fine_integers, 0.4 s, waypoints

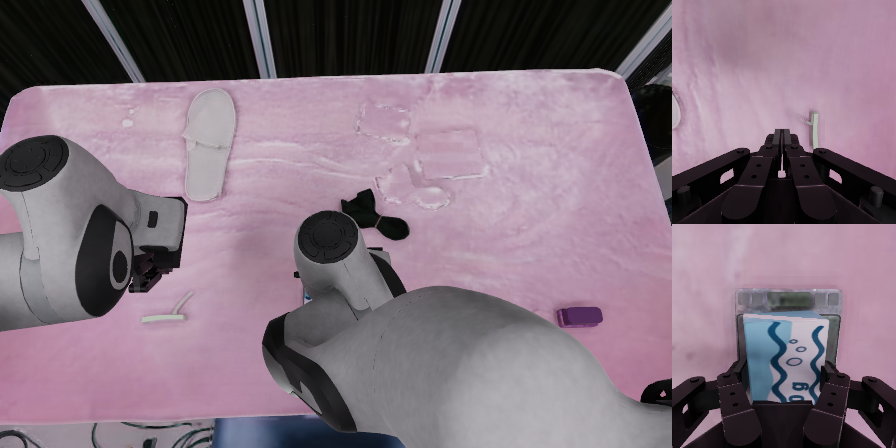R 390 15 42, -1 1 -100, -100 -5 1, 55. L 410 284 161, -1 0 -100, -100 -4 1, 1. Camera 216 -15 858, 37 4 -93, 5 -100 -2
39030,1514,4246,22776,-21625,-147,5540,41008,28397,16051,22629,-21664,-33,142

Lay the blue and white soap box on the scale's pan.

38812,549,7603,22706,-21668,-100,8500,41002,28406,16049,22629,-21667,-38,83
